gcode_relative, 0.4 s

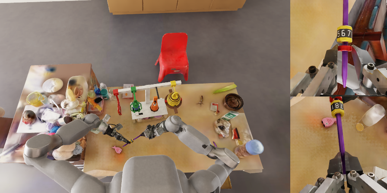R 352 33 240, 0 66 -75, 80 45 40, 8. L 304 123 246, -35 -75 -57, -49 -37 79, 21. Camera 32 10 1451, 46 -1 -89, -4 -100 -1

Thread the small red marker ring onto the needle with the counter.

T1 G91 G1 X0.2 Y-0.3 Z-0.2 A0.0 B0.0 C0.0 S0.0
T2 G91 G1 X0.0 Y0.2 Z0.9 A0.3 B-0.3 C0.1 S60.5
